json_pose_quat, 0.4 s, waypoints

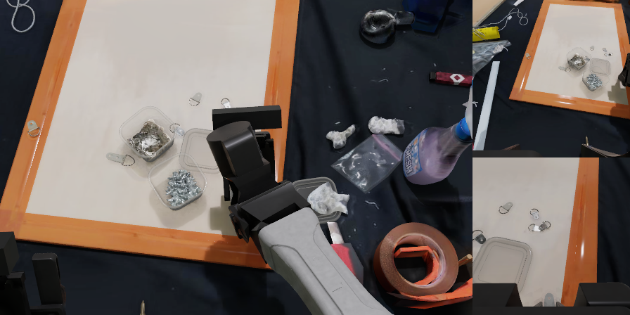R 557 -17 19, 70 1 -71, 3 -100 1, 16. L 339 236 227, 75 1 -66, 1 -100 -1, 74. Camera 217 13 836, 42 -2 -91, -4 -100 0
{"right": {"position": [0.557, -0.017, 0.019], "rotation": [0.002, 0.925, 0.015, 0.381], "gripper": 0.016}, "left": {"position": [0.339, 0.236, 0.227], "rotation": [0.005, -0.910, -0.003, -0.414], "gripper": 0.074}}

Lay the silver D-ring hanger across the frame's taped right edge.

{"right": {"position": [0.560, -0.022, 0.045], "rotation": [0.002, 0.925, 0.015, 0.379], "gripper": 0.013}, "left": {"position": [0.339, 0.236, 0.226]}}
